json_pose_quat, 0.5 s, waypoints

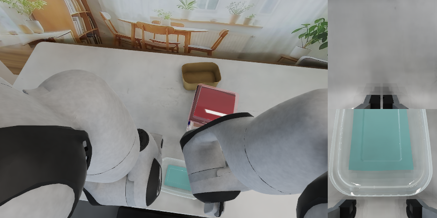R 293 -134 20, 2 20 -98, 100 -7 1, 55. L 308 56 18, 1 -13 -99, 100 -6 1, 3. Camera 137 2 768, 49 7 -87, 16 -99 1
{"right": {"position": [0.293, -0.134, 0.020], "rotation": [0.068, -0.729, -0.677, -0.077], "gripper": 0.055}, "left": {"position": [0.308, 0.056, 0.018], "rotation": [0.050, 0.727, 0.683, -0.043], "gripper": 0.003}}

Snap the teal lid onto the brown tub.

{"right": {"position": [0.291, -0.124, 0.029], "rotation": [0.082, -0.726, -0.677, -0.087]}, "left": {"position": [0.303, 0.045, 0.030], "rotation": [0.046, 0.731, 0.679, -0.050], "gripper": 0.004}}
